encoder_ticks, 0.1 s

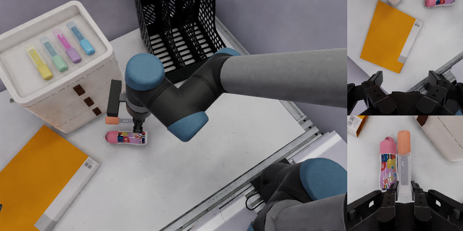R joints -166 -81 128 -145 -83 -41, 409 -31 89, 10 15 -98, 83 -56 0, 22. L joints -203 -116 115 -88 -90 17, 330 307 324, -2 1 -100, -65 -76 0, 85. Camera 152 7 744, 30 -20 -93, -53 -85 1
164,1127,3507,401,1100,1577,22,-265,730,3360,1044,1025,2241,85

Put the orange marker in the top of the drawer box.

189,1118,3474,441,1089,1639,0,-265,730,3360,1044,1025,2241,85
